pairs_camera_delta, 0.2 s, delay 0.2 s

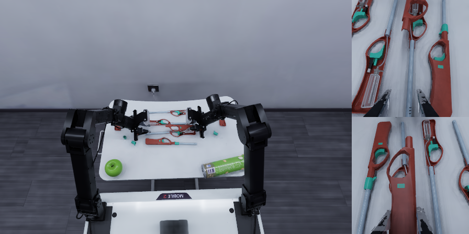R 64 50 1050, -75 36 56, -1 -85 53, 30. L -141 60 1057, 74 27 62, 13 84 -53, 29. Camera 996, -1 -50 -87

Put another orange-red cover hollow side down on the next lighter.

R: position x=+3 y=+7 z=+2 rotation rx=+2.6 ry=+0.8 rz=-4.2 grip=-14 | L: position x=-3 y=+9 z=+1 rotation rx=+1.7 ry=-0.8 rz=+4.1 grip=-1
